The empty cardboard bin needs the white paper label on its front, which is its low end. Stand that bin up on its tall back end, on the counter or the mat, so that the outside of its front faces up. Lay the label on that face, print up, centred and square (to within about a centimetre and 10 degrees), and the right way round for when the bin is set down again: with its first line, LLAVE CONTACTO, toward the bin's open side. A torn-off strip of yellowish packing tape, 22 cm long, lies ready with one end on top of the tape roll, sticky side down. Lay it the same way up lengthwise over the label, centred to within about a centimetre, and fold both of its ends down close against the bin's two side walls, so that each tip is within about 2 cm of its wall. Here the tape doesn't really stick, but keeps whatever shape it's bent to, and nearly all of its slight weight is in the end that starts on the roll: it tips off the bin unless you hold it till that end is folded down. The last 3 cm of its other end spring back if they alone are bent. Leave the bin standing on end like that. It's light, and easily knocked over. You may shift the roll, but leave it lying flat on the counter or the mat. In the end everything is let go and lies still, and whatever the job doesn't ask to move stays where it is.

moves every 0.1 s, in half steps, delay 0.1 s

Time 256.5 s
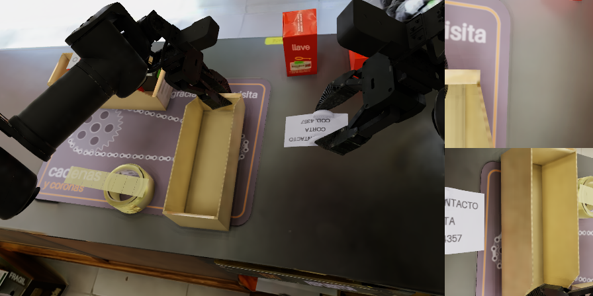C559 R505628321436576508514502599058e561596235 L464661366546589496484504401012e391590296

Re513480494 L508402467525506493490
R506500499 L506398461527506493490
R499478506502502498490 L504396449531506490490
R493456511502504500490 L503396443533506490490
R486428520504504500490 L502398431535506490490
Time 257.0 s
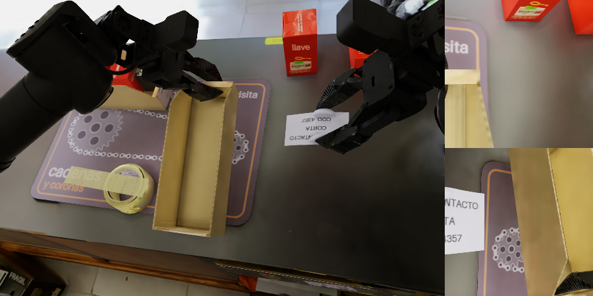C559 R506628321437577508515502599058e562594235 L464640359549586513482525405012e372591294

R483416524502506500490 L502398427539506489490
R479410527504506500490 L502402427541506489490e451514476
R477410527504504500490e501446542 L500406432541506489490e459512477
R473414523504504500490e501442540 L504416449539508489490
R476416523504508498490 L503420471541506489490
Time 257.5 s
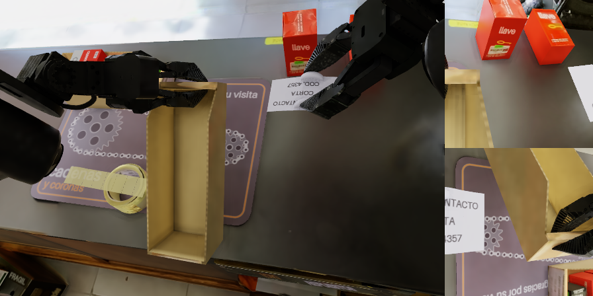C559 R501609326437576512520502598058e561587244 L463617343555573540483557419012e357593288

R466422518504508498490 L502434484541504489490
R455428511502508500490 L504446483541506489490
R459442507502506500490 L504460483541506491490
R464454504502504498490e495454523 L502468486539506491490
R480476500e503462508 L504480485535506492490
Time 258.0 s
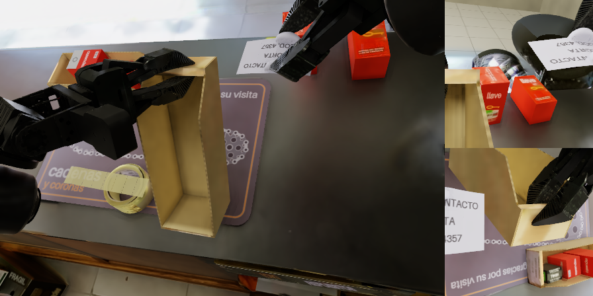C559 R493590330438576518528501596058e558578255 L463599340563545563488586451012e348594282

R498490500 L503488490535504490490e471528461
R506502501 L505498489533506490490e475530459
R504504500 L505510489529506493490
R504504500 L500512496527502493490
L502516496525502493490
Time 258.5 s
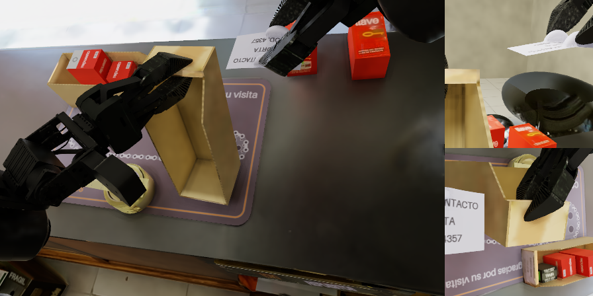C559 R491588330439577518528500596058e558573256 L463595339568518571494598481012e341599274

Re509486491 L502518496521502493490
Re509484491 L502518498517502494490
R504498502 L502514498514502496490
L502512500510502497490
L502508500506502497490
